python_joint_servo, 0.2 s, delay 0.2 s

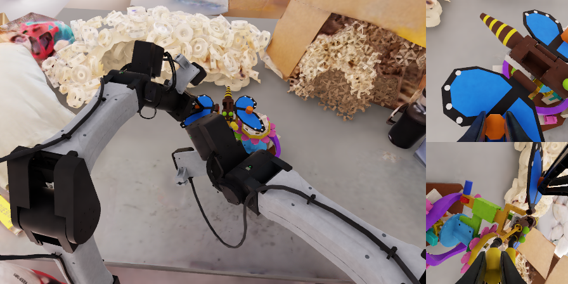R joints 49 85 73 -31 30 -79, 332 25 243, 80 16 -58, 51 35 79, 12. L joints -5 102 92 -39 31 23, 460 99 230, 51 -57 -65, -68 -73 11, 16. Camera -66 -12 752, 62 8 -78, 13 -99 0
right.servo_j([0.849, 1.476, 1.271, -0.533, 0.520, -1.387])
right.gripper.move(0.012)
left.servo_j([-0.096, 1.788, 1.609, -0.683, 0.545, 0.396])
left.gripper.move(0.016)

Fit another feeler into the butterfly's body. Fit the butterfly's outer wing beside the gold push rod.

right.gripper.move(0.000)
left.servo_j([-0.109, 1.786, 1.604, -0.664, 0.538, 0.385])
left.gripper.move(0.000)
